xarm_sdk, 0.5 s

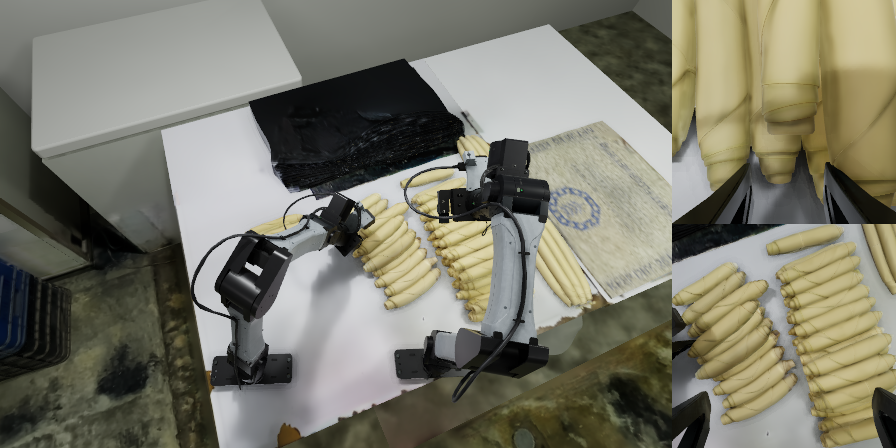R 280 -267 311, 47 2 -88, 4 -100 0, 98. L 342 -42 44, 28 -43 -86, -81 -58 2, 44. Camera -129 26 985, 49 -2 -87, -4 -100 0
right.set_servo_cartesian([279.9, -267.3, 311.1, -179.7, -28.0, 2.0])
right.set_gripper_position(850)
left.set_servo_cartesian([342.1, -42.4, 44.1, 178.4, -31.0, -53.5])
left.set_gripper_position(379)

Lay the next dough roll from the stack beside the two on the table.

right.set_servo_cartesian([279.8, -267.2, 311.1, -179.7, -28.0, 2.0])
left.set_servo_cartesian([342.7, -45.2, 42.0, 179.7, -31.9, -53.9])
left.set_gripper_position(371)
